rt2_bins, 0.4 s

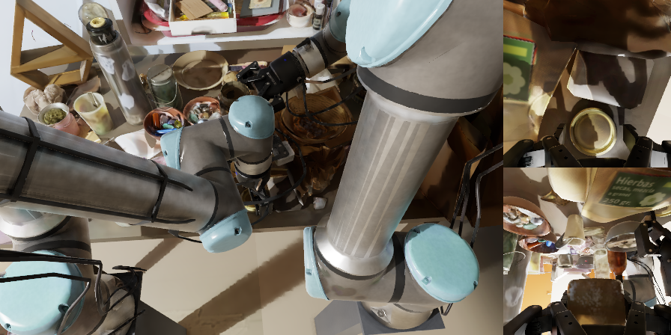R 388 -1 182, -32 88 -34, -94 -34 0, 66. L 236 -32 14, 0 1 -100, -94 -34 0, 78. Camera -123 -10 724, 53 -3 -85, -8 -100 -1

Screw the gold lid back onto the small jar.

0 128 128 128 128 127 128 179 128 128 128 127 129 128 143
